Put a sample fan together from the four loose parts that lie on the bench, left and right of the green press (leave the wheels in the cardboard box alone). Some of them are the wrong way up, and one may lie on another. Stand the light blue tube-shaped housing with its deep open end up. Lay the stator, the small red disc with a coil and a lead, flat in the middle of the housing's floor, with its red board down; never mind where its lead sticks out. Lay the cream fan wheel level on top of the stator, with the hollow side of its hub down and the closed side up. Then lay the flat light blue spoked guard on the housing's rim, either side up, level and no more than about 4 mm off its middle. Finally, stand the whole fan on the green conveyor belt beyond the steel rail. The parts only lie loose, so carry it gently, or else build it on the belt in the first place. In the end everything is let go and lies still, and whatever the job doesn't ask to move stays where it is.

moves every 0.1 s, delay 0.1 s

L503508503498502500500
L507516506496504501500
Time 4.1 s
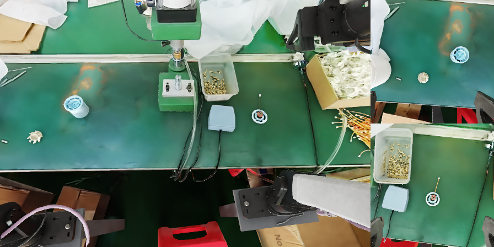C564 R563571330491589544599502515090 L391570311495588548600501509090

L512531511491508502500
L516541515488511502500
L520555521485515504495
L523564524483518505495
L526569527482520505494
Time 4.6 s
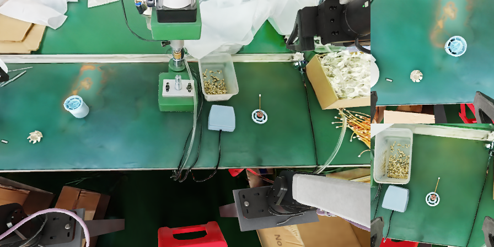C564 R563571330491589544599502515090 L399589316501595532600502493086

L525569528482521506494
L522563526484520505494
L520557523486518505495
L516546517488516504500
L514538515490514504500
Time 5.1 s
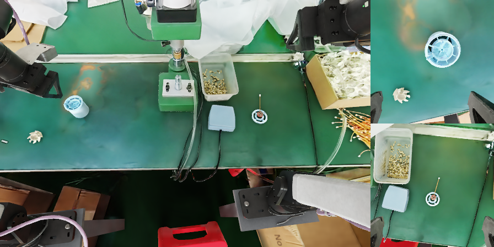C564 R563571330491589544599502515090 L410616326503600507595500468077

L510526513493511503500
L507517512495509503500
L503507507497506502500
L501501504498504502500
L499498501
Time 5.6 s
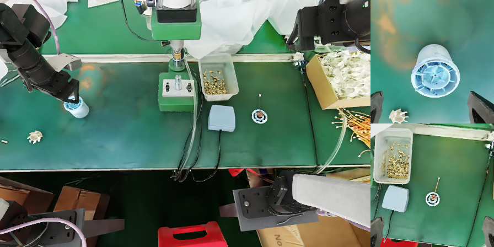C564 R563571330491589544599502515090 L413624330501600501591500460077

L499498500
hold
hold
L500499498
L500500496
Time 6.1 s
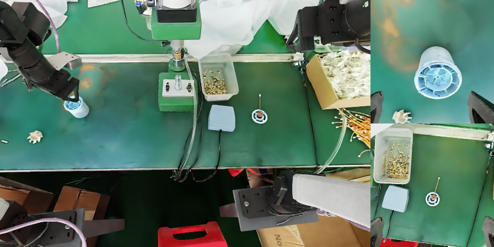C564 R563571330491589544599502515090 L413624331500600502591501458077

L500500495
L500500496
hold
hold
hold
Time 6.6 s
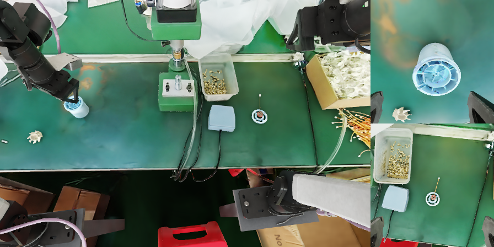C564 R563571330491589544599502515090 L413624330500600500591500458077

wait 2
L505502498
L510504495
L509510495
L505515495
L500518497501497499500
L500517500502497499500
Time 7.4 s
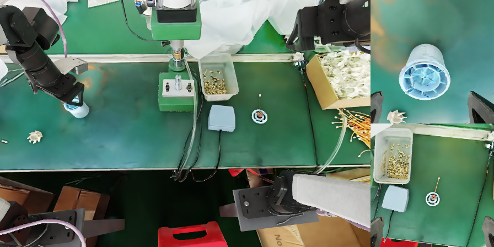C564 R563571330491589544599502515090 L416626328499600498589500455077

L500516501502497499500
L499514501502497500500
L499514501501497500500
L499514500
L499514499
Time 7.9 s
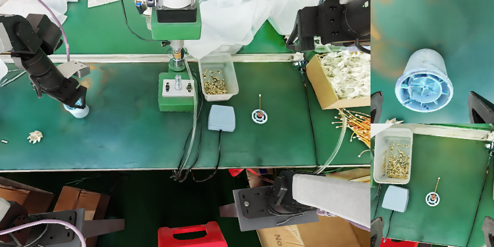C564 R563571330491589544599502515090 L416630329500600500589500455077

L498513498500497500495
L498512498500497500495
L499510498500497500494
L499508498500497500495
L499507497
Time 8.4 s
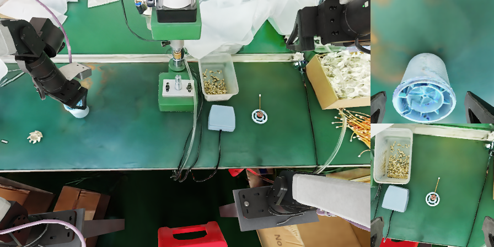C564 R563571330491589544599502515090 L416632329500600500590501455069

L498506497
L498506497
L498506496
L499505497
L499503499
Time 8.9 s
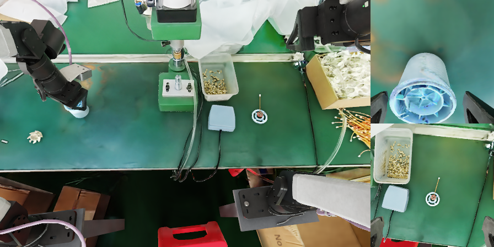C564 R563571330491589544599502515090 L416633329500600500590500456068

hold
hold
hold
hold
hold
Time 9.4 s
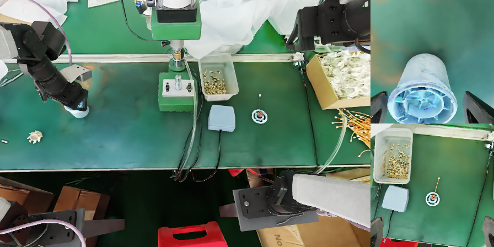C564 R563571330491589544599502515090 L416634329500600500590500457068

L500499499500500500495
L500499500500500500495
L500499500500500500494
L500499500500500500494
L500499500500500500494
L500499500500500500494
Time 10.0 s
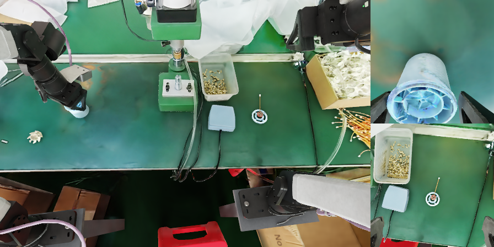C564 R563571330491589544599502515090 L416634328500600500590500457058

L500499500500501500494
L500499500500500500494
L501499500500500499494
L501499500500500499494
L501499500500500499495
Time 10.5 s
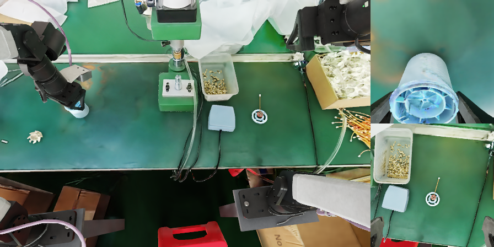C564 R563571330491589544599502515090 L415634328499600500590501457052

L501499500500501499495
R494502496503497503500 L501499500500501499507
R488505492506495505500
R474508484512489510500 L501492500
R463506480519485515500 L501485500
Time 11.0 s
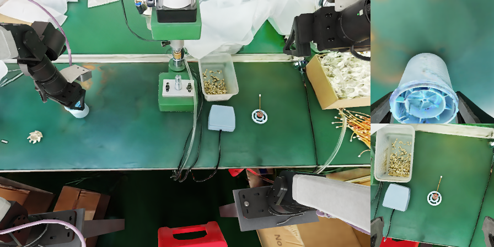C564 R562574328488589544598504517090 L415634328499600500590501457052

R449507475526477522500 L505476499505495494500
R438507472531471526500 L507468500511489490500
R430507472532465529500 L513457498518481482500
R427504472533461531500 L517450496522475475500
R426501476532458530500 L528452494523472467500
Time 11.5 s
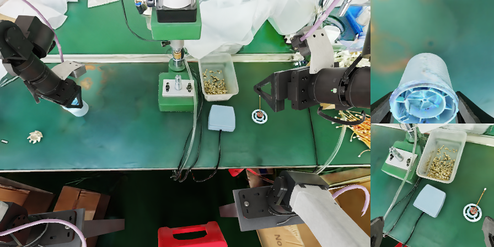C564 R545585313454568557587521545090 L418626325509599508594494466052

R427500476531457529500 L539455494523471461500
R434497482528460526500 L550462492520474455500
R442493486526465524500 L557465492517477451500
R452488493523471521500 L562465493514483447500
R458486495521474518500 L565463493511488444500
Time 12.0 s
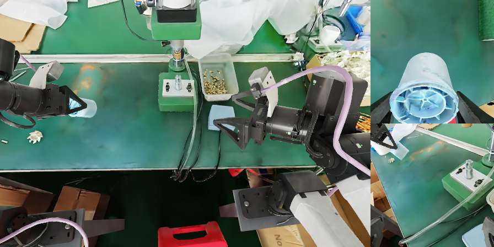C564 R521596303414534539548526584090 L431615315544582536589455494052

R463485498519477516500 L565460493508495445500
R466486497519479515500 L563456493506500447500
R467485496519479515500 L557454494505505452500
R467483495519479514500 L551453493505508457500
R469479495519480514500 L546452493505511462500
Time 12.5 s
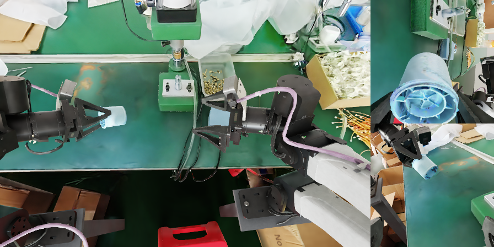C564 R508601302403518516520521596090 L454612307580546539549413503052

R471478493519481514500 L544454491504514466500
R474475492519482514500 L539458490504515471500
R475476492518483512500 L534460489504515474500
R479475494516486511500 L528462490506513478500
R482475496514488510500 L523465490506512481500
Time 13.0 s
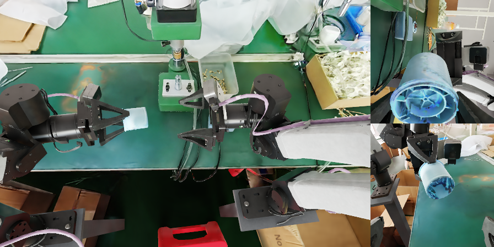C564 R497601300400506495495510599090 L471605302596517522515401507052

R489480497510492507500 L517468491507509485500
R494485497507494505500 L513472492507508487500
R496487498505496504500 L508476494508505491500
R497490499503497503500 L504481496508503493500
R497492500502498502500 L502483498508501495500
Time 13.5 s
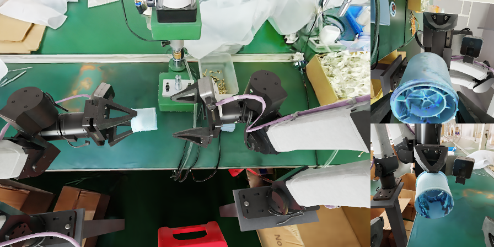C564 R495598300401502490490502599090 L476600299599506513505400507052

R497492499501498502500 L501485499508501496500
R497494499 L501488499507500496500
R498496499 L501488499507500497500
L501489500506500497500
L501493500505500498500
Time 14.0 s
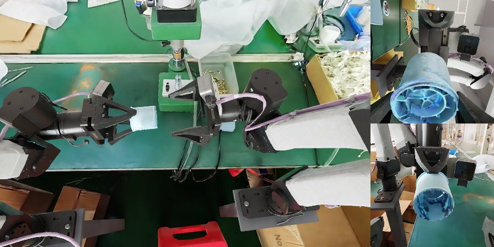C564 R494596300401500488488501599090 L476598299599503513503400504052

L500494500504500498500
L500497500
hold
L500502500
L500503500
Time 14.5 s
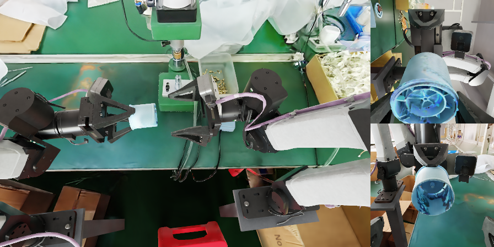C564 R494596300401500488488501599090 L476596299599500513501400498052

L500504500
L500503500
L500502500
hold
hold
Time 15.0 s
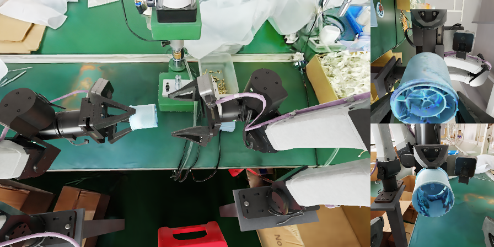C564 R494596300401500488488501599090 L476596299599501513501400499052

R490500499
R482500498
R478500498
R485500503
R488500505501504499500
R489500505501504500500
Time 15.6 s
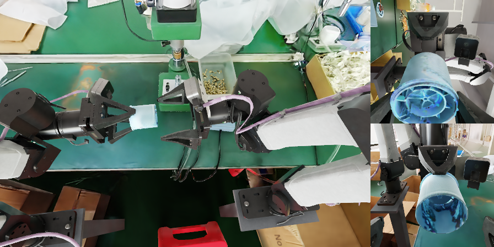C564 R488596297401500484484502599090 L476596299599501513501400499052

R490501504
R492502504
R492500504
R492498503
R492498503
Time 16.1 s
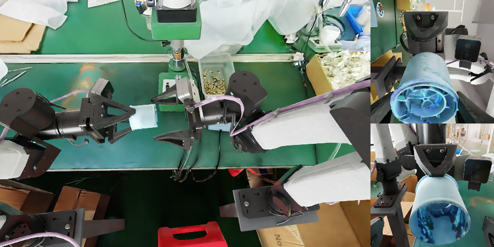C564 R484596297401501485485502599090 L476596299599501513501400499052

R493499504501502500495
R494499504501502500495
R496499504501502500494
R498501503501502500494
R500502503500502499494
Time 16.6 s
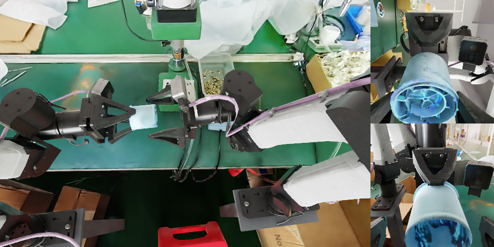C564 R482596297401500486486502599081 L476597299599501513501400500052

R500501503501502500495
R500501502
hold
hold
hold
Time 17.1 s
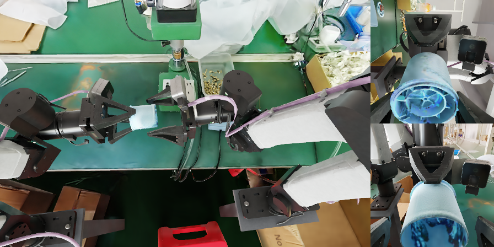C564 R482596298401501487487502599077 L476597299599501513501400500052

hold
hold
R500500499500500500495
R500500499500500500495
R500500499500500500494
R501500499500500500494
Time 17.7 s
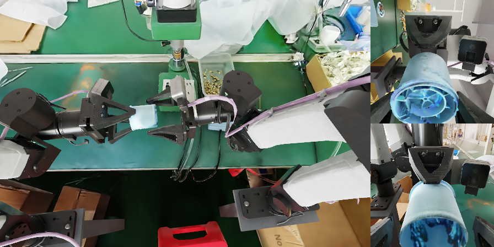C564 R481596298401501488488501599072 L476597299599501513501400500052

R501500499500500500494
R501500499500500500494
R501500500500500500494
R501500499500500500494
R501500499500500500494
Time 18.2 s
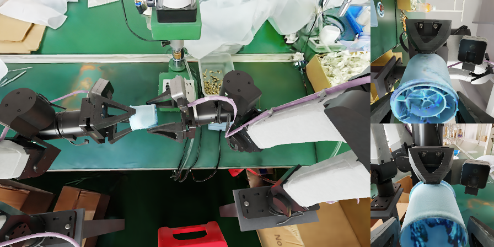C564 R481596298401501488488501599061 L476597299599501513501400500052

R501500499500500500494
R501500500500500500494
R500499500500500500494
R500499500500499500494
R500499499500499500494
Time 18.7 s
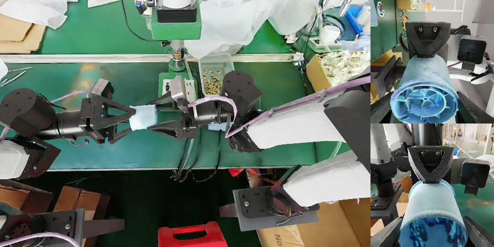C564 R482596298401501488488501599052 L476597299599501512501400500052

R500499499500499500495
R500499500500500500495
R500499500500500500507 L500500501500500500524
L500500501500500500524
L500500501500500500515
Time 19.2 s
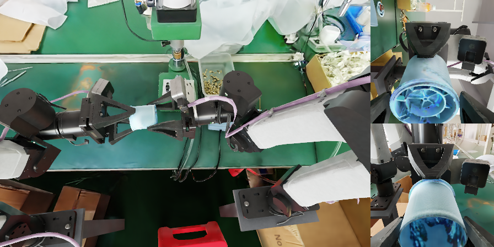C564 R482597298401501488488501599051 L476597299599501512501400500068

hold
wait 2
R502500501 L494500500
R504500501 L488500499
R509500501 L476500496
R513500500 L465501494
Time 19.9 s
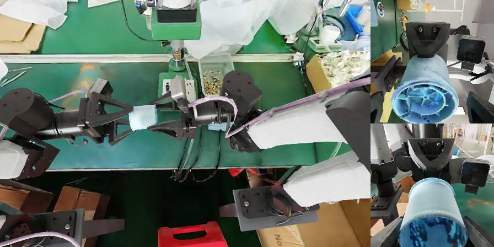C564 R482596298401501488488501599051 L474596299599501513501400500076

R510503501499500497500 L465503494500497502500
R504506500499501493500 L472506494500495504500
R497510499498501489500 L474509496500491507500
R494514501497503485500 L470515500499487510500
R490518503496505480500 L466521502497483512500
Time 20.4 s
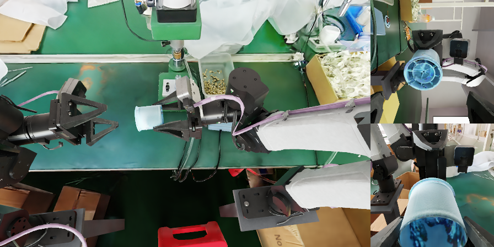C564 R485596298401506488489501599051 L461594299597502523504400495076

R488522504495507476500 L464526503495482513500
R487528504494509470500 L464531503493482515500
R487534505493510465500 L463533504492482516500
R488540505492512459500 L462531503491483518496
R489543505492513454500 L460525504493483520500
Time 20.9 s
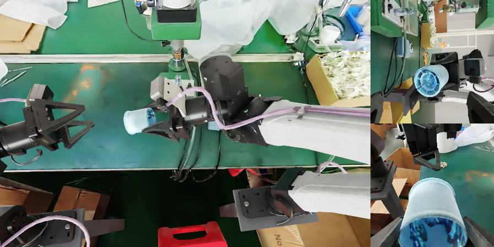C564 R478600298406533494496506600051 L446599301587516546520402498075

R490549505491515449500 L452524504492483526494
R493555505490516445500 L445526502491483531500
R498557505491518443500 L435531501486485538494
R503555504491519442500 L430535498482488543495
R510550502492518446500 L427537495476495546494
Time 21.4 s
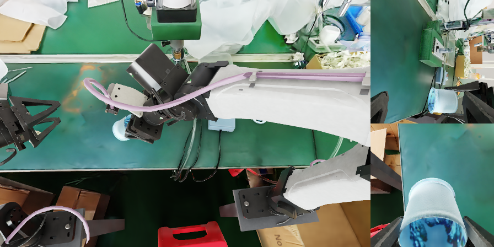C564 R467612299438579500514510598051 L424604306560545566550414513066

R515545501493517450500 L426538493471499547495
R521538499494515457500 L426540491467506545494
R522531498494512462500 L427539490465511543495
R521523496495510470500 L439545487464515536500
R519517495496508476500 L451548485464517531500
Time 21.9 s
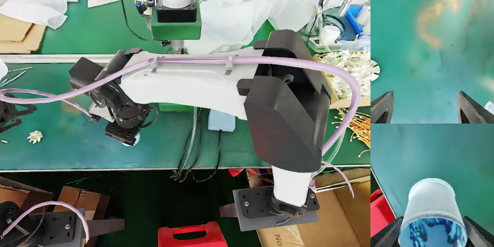C564 R464625300486599500533504594051 L393618309520590539586465536057

R518518495497506483500 L468545483468517524500
R515521495498504487500 L479540485472516518500
R512522496498503491500 L486529489478513513500
R509521496498502492500 L489522491482510510500
R509520496498502493500 L493512492487507507500
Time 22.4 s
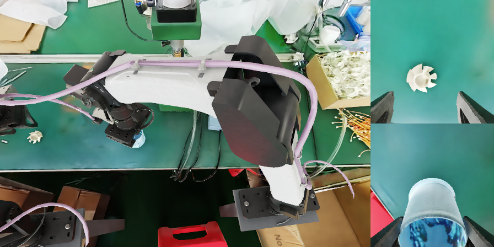C564 R466628300495600500537502593051 L385632307504599509596494528057

R508520496499501494500 L496506492491505504500
R508520496499501494500 L498502493494503502500
R508519496499501494500 L499501494495502500500
R507517496499501494500 L500501494495502500500
R507518496498501494500 L500501494495502499500
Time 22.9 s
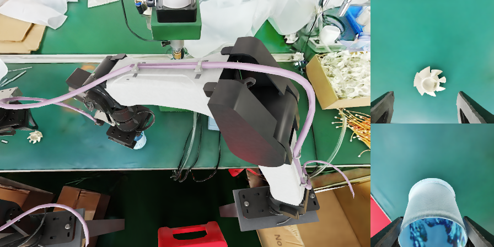C564 R467630300495600500537502593051 L384634306499600504597500525057

R508518496498501494500 L501501494495501499500
R509518496498501494500 L502502494496501499500
R509516496498502494500 L502501495
R508515496498501494500 L501501497
R508514496498501494500
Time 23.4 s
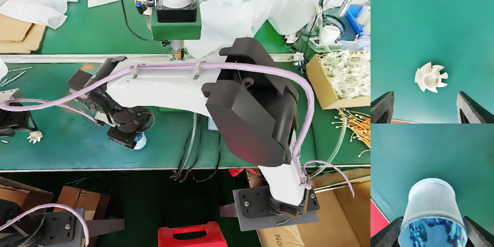C564 R467631300495600500537501593051 L384635305500600500597500524057

R508514496498501494500
R508513496498501494500
R507508497499501495500
R505503497499501497500
R505502498
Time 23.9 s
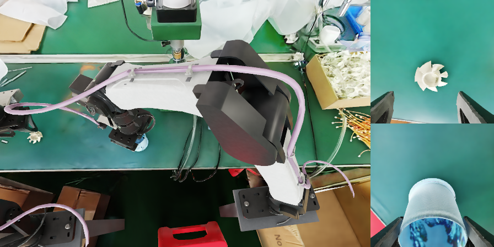C564 R467634299499600499538501593052 L384635305500600500597500524057

R505501498
R505501498
R504502498
R504501498
R504501498
R504501498
R504501498
R504501498
R504501498
R504501498
R503501499
